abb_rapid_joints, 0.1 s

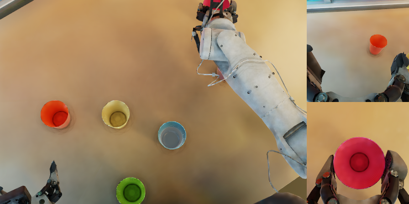R joints -54 -71 78 -68 -70 43 43, 596 -428 102, 60 -48 -64, -62 -78 0, 85. L joints 102 -80 -91 -122 78 -3 -26, 458 243 231, 95 -14 -26, -14 -99 2, 120. Camera 242 32 1184, 20 -13 -97, -56 -83 0
T_ROB_R: MoveAbsJ [-54.1,-71.3,77.9,-67.6,-70.5,42.5,42.6], vmax, fine, tool0;
T_ROB_R: g_MoveTo 85.1;
T_ROB_L: MoveAbsJ [102.1,-80.1,-90.5,-122.1,77.6,-3.4,-26.1], vmax, fine, tool0;
T_ROB_L: g_MoveTo 120.2;

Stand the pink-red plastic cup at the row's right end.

T_ROB_R: MoveAbsJ [-53.9,-70.8,78.9,-67.2,-70.8,42.7,42.9], vmax, fine, tool0;
T_ROB_R: g_MoveTo 44.3;
